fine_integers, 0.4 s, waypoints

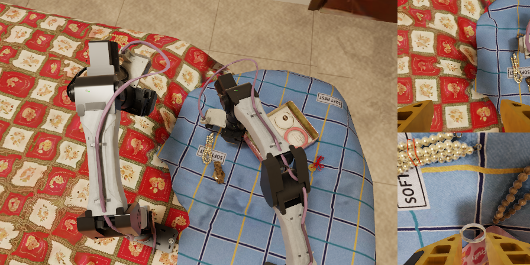R 365 64 60, 1 -4 -100, 100 4 0, 21. L 271 311 322, 48 -2 -88, -2 -100 1, 58. Camera -68 33 1070, 37 13 -92, 32 -95 0
36548,6351,5982,21539,22414,-416,2084,27073,31121,32223,30319,-216,7742,5826

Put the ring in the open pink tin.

43795,-5832,8047,27200,15699,-181,1750,27098,31128,32218,30330,-210,7755,5764
